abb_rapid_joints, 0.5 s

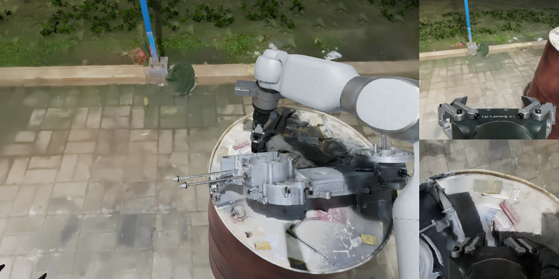R joints -131 -81 57 58 79 -34 -66, 578 -159 47, -13 9 -99, 91 -37 -16, 26. L joints 142 -52 -112 -121 -53 35 51, 303 463 140, 74 -31 -59, -38 -93 2, 102. Camera 82 87 834, 57 -12 -81, -20 -98 0
T_ROB_R: MoveAbsJ [-131.2,-80.9,56.9,57.9,79.2,-34.3,-66.1], vmax, fine, tool0;
T_ROB_R: g_MoveTo 25.7;
T_ROB_L: MoveAbsJ [142.4,-52.0,-112.2,-120.7,-52.8,34.8,51.4], vmax, fine, tool0;
T_ROB_L: g_MoveTo 101.8;

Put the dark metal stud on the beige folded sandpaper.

T_ROB_R: MoveAbsJ [-133.8,-82.0,56.8,56.6,80.9,-38.4,-64.4], vmax, fine, tool0;
T_ROB_R: g_MoveTo 26.2;
